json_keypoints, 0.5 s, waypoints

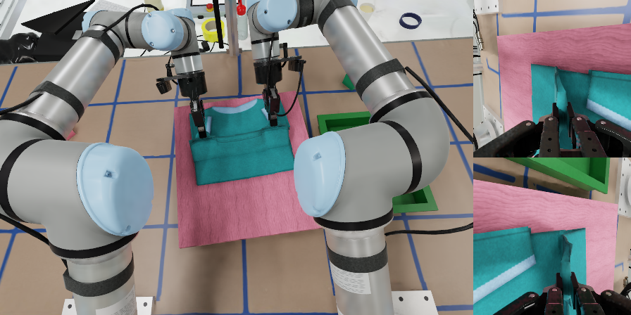R 585 -107 147, -69 -9 -72, -71 -9 70, 12. L 558 105 145, -70 -9 -71, 71 10 -70, 12. Camera 177 -21 805, 41 4 -91, -3 -100 -5
{"right": {"points": [668.2, -95.7, 233.0, 596.8, -105.3, 135.7, 574.0, -108.2, 157.9]}, "left": {"points": [640.9, 115.3, 230.6, 568.8, 106.4, 133.8, 546.3, 103.3, 156.1]}}

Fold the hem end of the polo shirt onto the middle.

{"right": {"points": [678.1, -95.5, 201.7, 601.1, -105.9, 109.7, 587.0, -107.7, 123.9]}, "left": {"points": [650.3, 116.9, 200.6, 572.8, 107.0, 109.0, 558.8, 105.0, 123.2]}}
